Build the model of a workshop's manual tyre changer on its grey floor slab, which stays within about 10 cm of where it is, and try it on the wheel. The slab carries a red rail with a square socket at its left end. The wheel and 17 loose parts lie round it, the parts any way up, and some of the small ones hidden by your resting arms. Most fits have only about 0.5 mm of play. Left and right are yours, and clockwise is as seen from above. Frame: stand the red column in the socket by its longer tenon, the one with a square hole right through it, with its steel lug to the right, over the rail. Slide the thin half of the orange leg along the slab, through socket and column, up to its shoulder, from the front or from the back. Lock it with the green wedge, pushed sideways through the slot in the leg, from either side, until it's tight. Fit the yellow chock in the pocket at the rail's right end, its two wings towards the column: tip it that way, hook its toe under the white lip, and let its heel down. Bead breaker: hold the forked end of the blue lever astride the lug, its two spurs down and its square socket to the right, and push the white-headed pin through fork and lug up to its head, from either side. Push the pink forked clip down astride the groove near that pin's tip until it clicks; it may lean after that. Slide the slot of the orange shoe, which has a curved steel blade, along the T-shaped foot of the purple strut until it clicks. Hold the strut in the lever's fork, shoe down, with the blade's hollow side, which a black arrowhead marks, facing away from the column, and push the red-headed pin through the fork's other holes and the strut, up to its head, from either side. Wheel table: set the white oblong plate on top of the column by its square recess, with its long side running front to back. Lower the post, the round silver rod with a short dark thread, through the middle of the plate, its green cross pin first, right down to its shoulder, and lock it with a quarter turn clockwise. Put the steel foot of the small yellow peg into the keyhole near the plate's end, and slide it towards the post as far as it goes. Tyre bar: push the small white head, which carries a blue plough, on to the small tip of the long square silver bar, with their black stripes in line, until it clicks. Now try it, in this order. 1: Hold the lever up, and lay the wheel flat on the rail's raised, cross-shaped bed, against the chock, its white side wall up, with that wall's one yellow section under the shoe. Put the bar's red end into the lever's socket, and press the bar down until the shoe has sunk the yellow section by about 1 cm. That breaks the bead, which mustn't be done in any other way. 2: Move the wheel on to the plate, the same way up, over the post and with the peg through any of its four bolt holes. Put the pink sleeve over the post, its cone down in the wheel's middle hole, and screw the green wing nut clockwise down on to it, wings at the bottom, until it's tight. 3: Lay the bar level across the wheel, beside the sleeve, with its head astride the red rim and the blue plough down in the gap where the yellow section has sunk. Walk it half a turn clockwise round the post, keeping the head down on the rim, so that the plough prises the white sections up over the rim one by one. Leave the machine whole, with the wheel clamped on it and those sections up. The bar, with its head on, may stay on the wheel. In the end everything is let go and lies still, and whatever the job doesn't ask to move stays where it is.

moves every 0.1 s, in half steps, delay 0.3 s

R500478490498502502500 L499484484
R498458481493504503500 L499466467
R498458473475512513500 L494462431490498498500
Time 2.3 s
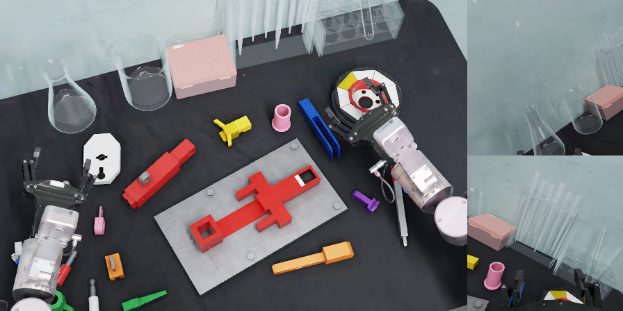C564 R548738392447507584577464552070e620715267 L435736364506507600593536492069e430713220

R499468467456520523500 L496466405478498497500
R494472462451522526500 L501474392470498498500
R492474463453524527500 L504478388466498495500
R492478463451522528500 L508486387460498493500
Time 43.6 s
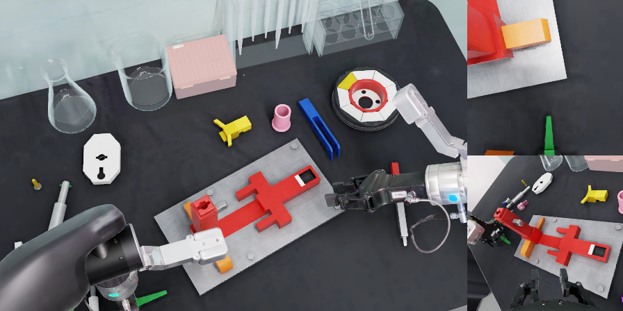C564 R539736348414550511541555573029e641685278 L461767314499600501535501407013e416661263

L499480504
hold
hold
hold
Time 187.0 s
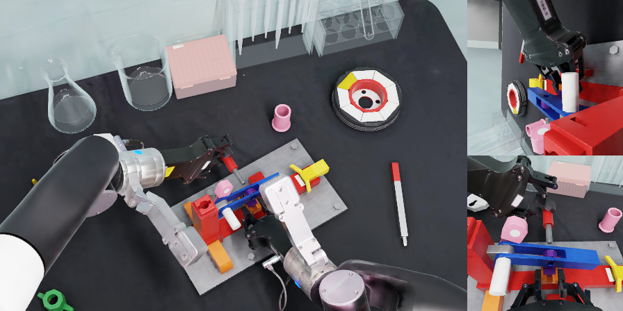C564 R510755350456552573586500552022e615710282 L499746369571557541451582470013e434666279

L501498496
L499498496
L499498496
L499498496
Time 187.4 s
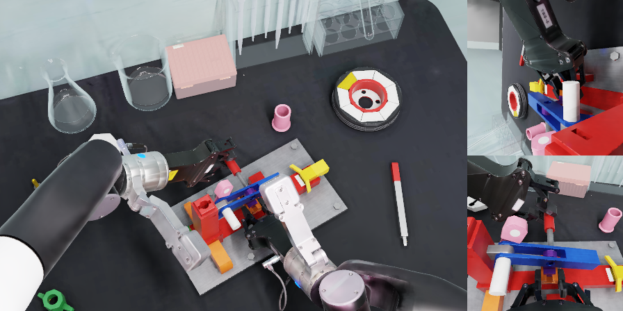C564 R510755350456552573586500552022e615710282 L500746368571557541451582470013e433665278

L499500496
L501500496
L501500494
L502500492
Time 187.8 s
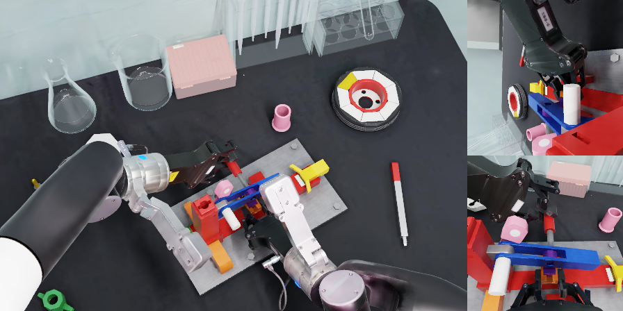C564 R510755350456552573586500552022e615710282 L500746367571557541451582470013e432665278

L502500492
L504500493
L504500491
L507500487
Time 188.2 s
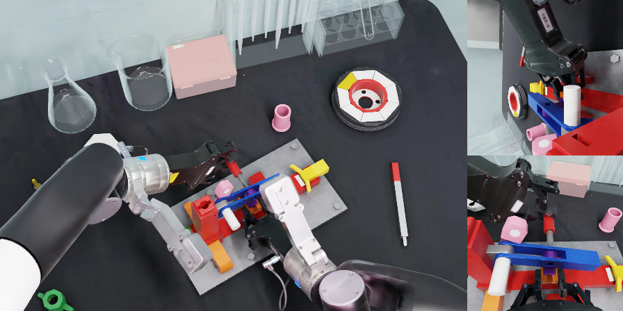C564 R510755350456552573586500552022e615710282 L500746367571557541451582470013e432665278

L509502486
L509502488
L508502490
L506502491
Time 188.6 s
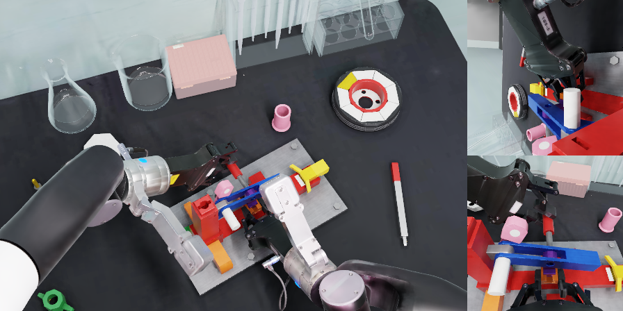C564 R510755350456552573586500552022e615710282 L500746366571557542451582470013e431664277

L506502489
L508502490
L504502493
L504500493
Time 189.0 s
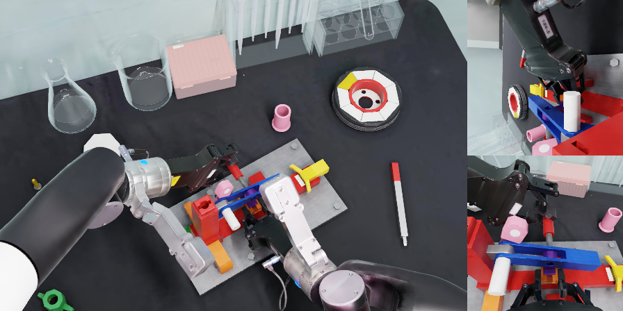C564 R510755350456552573586500552022e615710282 L501746365571557541451582470013e431664277

L504500493
L504500491
L506500489
L506502489
